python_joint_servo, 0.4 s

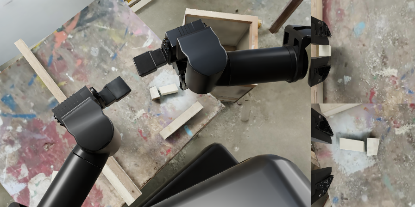R joints -27 -43 55 -113 44 72 85, 360 -246 47, 0 0 -100, 95 -30 0, 47. L joints -43 15 -75 -90 -48 68 -87, 396 45 30, 2 2 -100, -100 3 -1, 22. Camera 171 3 877, 19 -16 -97, -64 -77 0
right.servo_j([-0.468, -0.752, 0.959, -1.980, 0.762, 1.265, 1.486])
right.gripper.move(0.047)
left.servo_j([-0.745, 0.265, -1.304, -1.569, -0.845, 1.182, -1.518])
left.gripper.move(0.022)

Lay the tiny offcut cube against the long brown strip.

right.gripper.move(0.048)
left.servo_j([-0.748, 0.271, -1.321, -1.556, -0.772, 1.182, -1.453])
left.gripper.move(0.011)
